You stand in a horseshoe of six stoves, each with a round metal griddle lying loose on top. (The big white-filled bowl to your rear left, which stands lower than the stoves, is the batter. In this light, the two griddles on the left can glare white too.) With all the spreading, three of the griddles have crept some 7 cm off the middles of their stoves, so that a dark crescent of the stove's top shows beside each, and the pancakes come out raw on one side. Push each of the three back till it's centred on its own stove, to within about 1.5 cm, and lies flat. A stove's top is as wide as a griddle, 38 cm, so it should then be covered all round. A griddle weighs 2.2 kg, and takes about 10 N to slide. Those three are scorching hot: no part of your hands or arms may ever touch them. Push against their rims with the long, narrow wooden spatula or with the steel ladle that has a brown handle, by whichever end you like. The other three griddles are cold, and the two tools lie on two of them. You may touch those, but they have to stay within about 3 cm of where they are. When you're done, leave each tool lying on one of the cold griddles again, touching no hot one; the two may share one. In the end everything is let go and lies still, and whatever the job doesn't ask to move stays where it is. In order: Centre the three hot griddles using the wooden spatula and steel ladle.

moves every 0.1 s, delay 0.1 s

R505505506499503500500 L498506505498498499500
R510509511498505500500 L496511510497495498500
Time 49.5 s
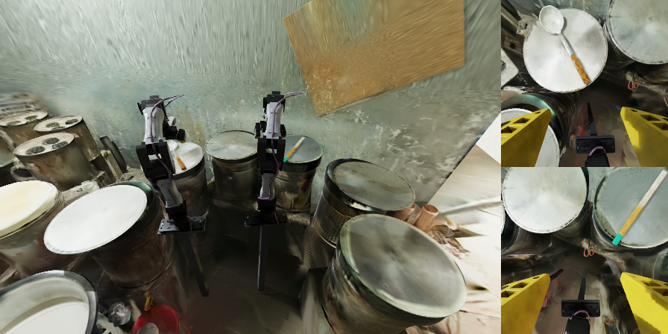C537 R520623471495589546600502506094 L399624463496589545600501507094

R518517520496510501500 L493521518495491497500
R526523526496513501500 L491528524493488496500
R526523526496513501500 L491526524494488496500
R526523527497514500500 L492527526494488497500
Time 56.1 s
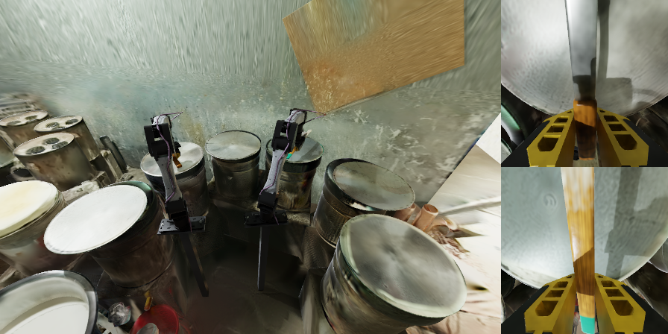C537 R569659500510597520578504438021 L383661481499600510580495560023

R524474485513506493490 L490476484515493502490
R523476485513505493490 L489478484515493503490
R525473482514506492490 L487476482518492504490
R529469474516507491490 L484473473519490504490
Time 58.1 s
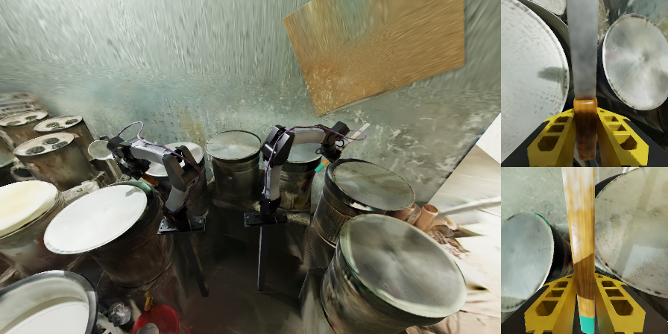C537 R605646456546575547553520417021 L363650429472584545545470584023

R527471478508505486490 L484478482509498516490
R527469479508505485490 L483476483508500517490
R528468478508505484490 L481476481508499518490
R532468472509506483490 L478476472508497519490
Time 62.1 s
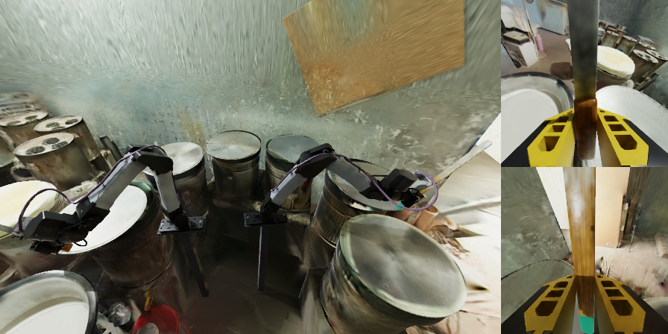C537 R669641387595521521518515403020 L320646342408538511503478597023

R506479493500503494490 L489468484490498510490
R504487495500502496490 L490466486491498510490
R502494496 L491465488491499510490
R500500498 L493466490491499510490
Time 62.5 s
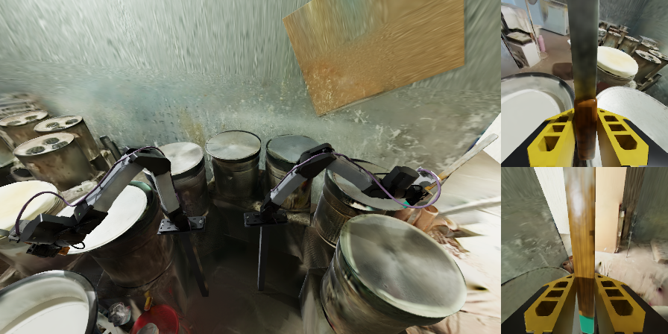C537 R670635386597516519517513402020 L319647340408538510501479598023

R500503499 L493466491491499510490
R500503500 L493467492491499510490
R500503500 L493468493492500509490
R500502501 L494470494492500509490
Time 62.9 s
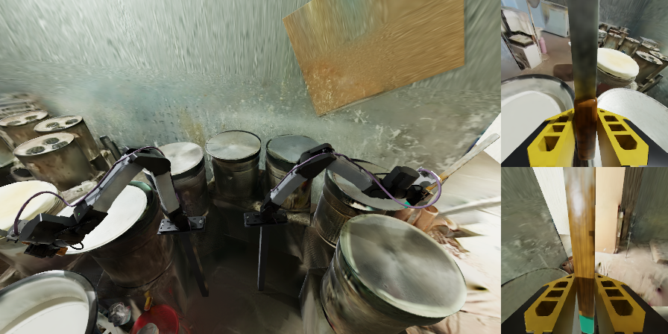C537 R670636385597516519516513402020 L318644339407536508501481598023

L496476496494500507490
L499486499496500504490
L501492501
L501494502
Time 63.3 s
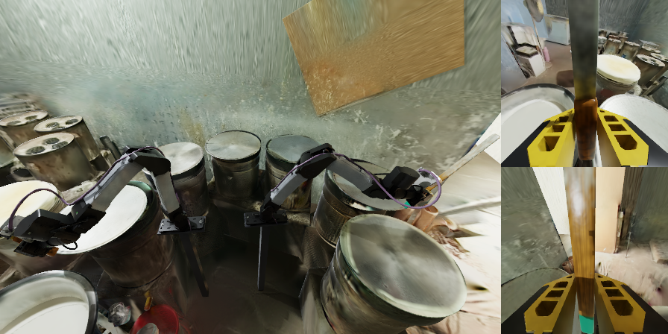C537 R670636385597516519516513402020 L317640337405531506502485599023

L501495502
L501496501
hold
hold
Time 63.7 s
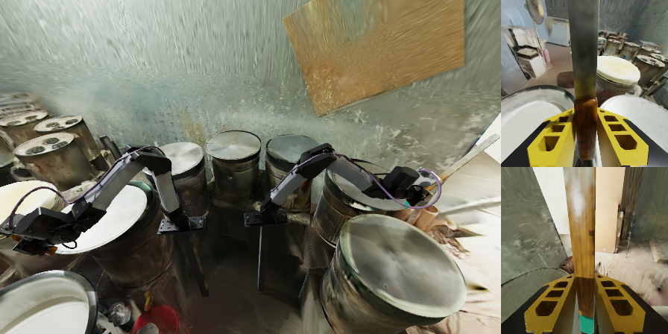C537 R670636385597516519516513402020 L317638337405530506502487599023

L501502501
L501503501
L500502501
L500502501
L501503501
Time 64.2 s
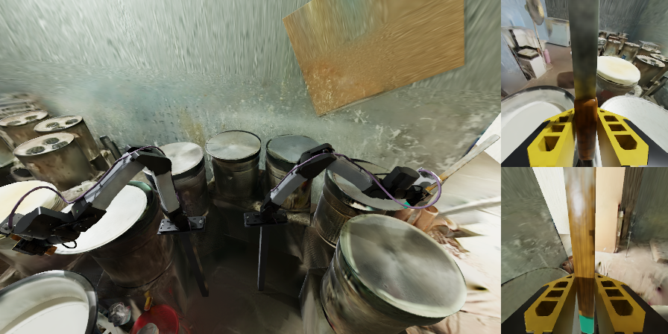C537 R670636385597517519516514402020 L317638337405530506502487599023

L501502501
L501502501
L500502501
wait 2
R505510497 L497515495
R510522494 L495529490
R510523494 L494530490
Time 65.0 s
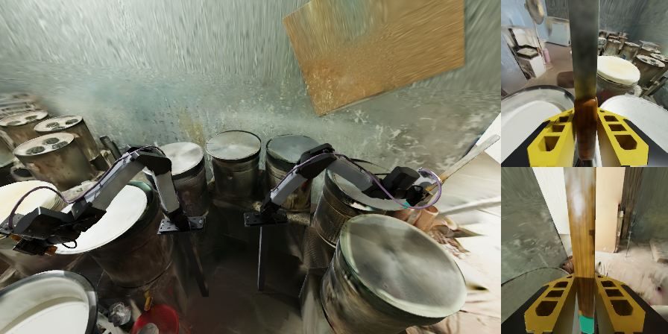C537 R671637385597517519516514402020 L317638337405529506502487599023

R507529494 L496542492
R502528496 L498545497
R500528497499500496490 L498546499
R498535498 L498546499
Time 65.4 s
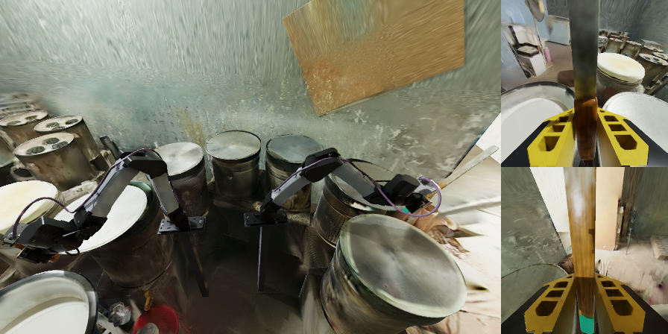C537 R673646384597518518516514402020 L317649335405531506501485599023

R498535500 L498539501
R498530502 L498532504
R496516509 L498520513
R495506516499500497490 L498513522
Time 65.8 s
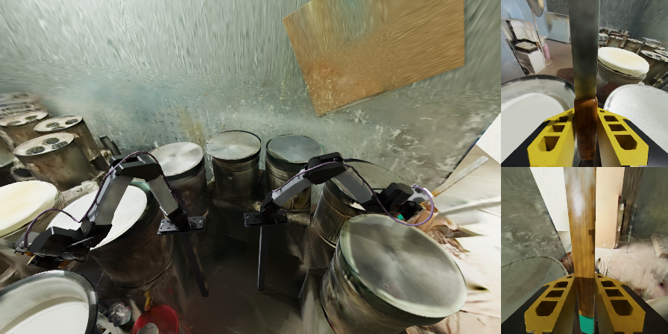C537 R673656384597518518516514402020 L317657336405531506501486599023

R495499521501498497490 L498511526502503501490
R496494528502494497490 L497506527504506501490
R496492523502495497490 L497500525506508502490
R496493514501497497490 L497500533510511501490
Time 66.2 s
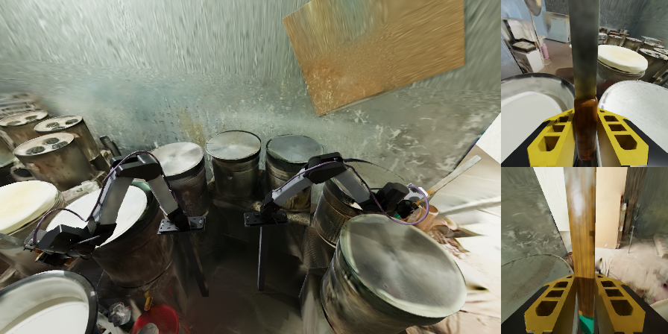C537 R673657389596518520518515403020 L317660340405532506502485599023

R496493509501497497490 L497500540512514501490
R496493509501497497490 L497500547514516501490
R496493509501497497490 L498500554513516501490
R496493509501497497490 L498500560513516501490
R496494509501498498490 L499500563512515501490
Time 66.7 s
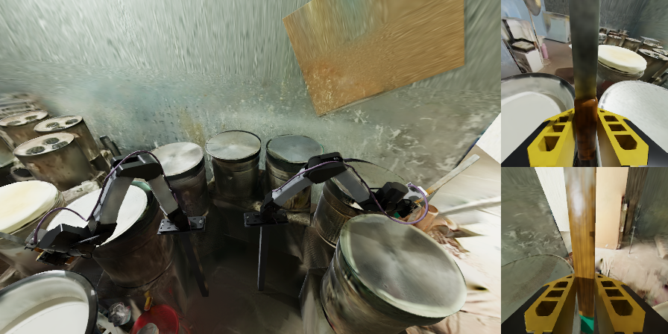C537 R673657389597517520518514403020 L317660343405531508503485599023

R497494508501498498490 L498499560512514501490
R496491518503494499490 L499498557511513501490
R496488528504491499490 L499498555509512501490
R495485537505487499490 L500498555509511502490
